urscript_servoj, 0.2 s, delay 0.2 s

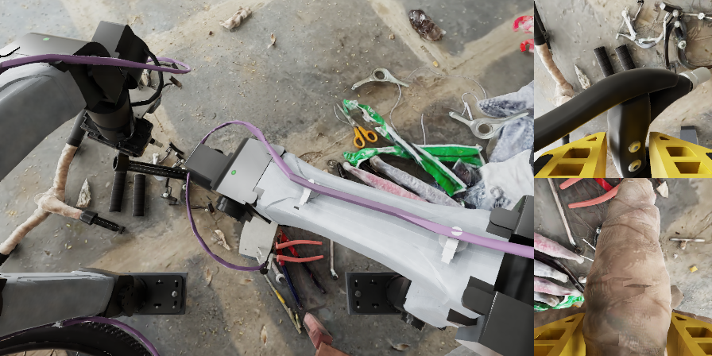R joints 61 105 76 -68 7 -106, 165 -15 275, 5 -16 -99, 23 96 -14, 45. L joints -11 94 70 -68 -18 9, 286 270 310, 4 31 -95, -34 -89 -30, 23. Camera 84 0 799, 26 0 -97, 0 -100 0
servoj([1.0574, 1.8323, 1.3297, -1.1867, 0.1146, -1.8427]) # right
rq_move(132) # right
servoj([-0.1877, 1.6378, 1.2261, -1.1782, -0.3172, 0.1635]) # left
rq_move(192) # left

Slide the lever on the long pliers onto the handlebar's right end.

servoj([1.0563, 1.8261, 1.3293, -1.1675, 0.1087, -1.8362]) # right
rq_move(255) # right
servoj([-0.1840, 1.6417, 1.2163, -1.1621, -0.3033, 0.1645]) # left
rq_move(255) # left
